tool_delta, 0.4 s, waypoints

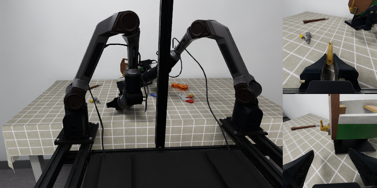R -30 321 976, -62 52 58, 69 0 73, 100. L -103 364 780, -33 50 80, 92 -3 40, 18. Camera 375, 0 37 93, 100 0 0

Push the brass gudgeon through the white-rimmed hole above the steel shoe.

R500500500501500500500 L508500495500499500482
